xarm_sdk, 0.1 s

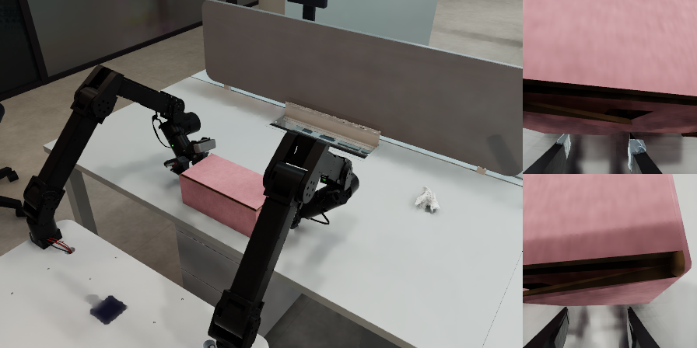R 394 -152 24, -12 74 -66, 98 -2 -21, 43. L 398 138 24, -17 -73 -66, -97 2 22, 44. Camera -411 -663 833, 67 48 -57, 58 -81 0
right.set_servo_cartesian([393.6, -151.7, 23.6, -162.6, -45.9, 76.0])
right.set_gripper_position(416)
left.set_servo_cartesian([398.0, 138.3, 23.6, 161.4, -45.6, -77.9])
left.set_gripper_position(423)

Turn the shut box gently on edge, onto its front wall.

right.set_servo_cartesian([393.7, -142.8, 24.4, -161.4, -46.5, 74.8])
right.set_gripper_position(429)
left.set_servo_cartesian([398.6, 130.0, 25.4, 162.0, -46.7, -78.1])
left.set_gripper_position(427)
